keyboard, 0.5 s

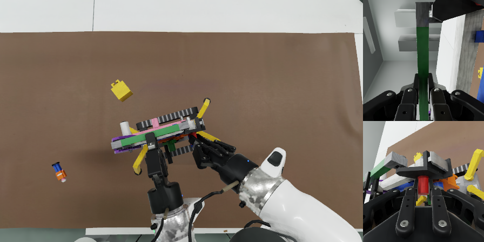R 41 494 7, -62 58 53, 74 66 16, 20. L -71 448 9, -26 5 96, 2 100 -4, 14. Camera 748, 0 99 11, 100 0 0

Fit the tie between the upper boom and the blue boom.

R> x20 L> a6 r2 k1 q1 x14
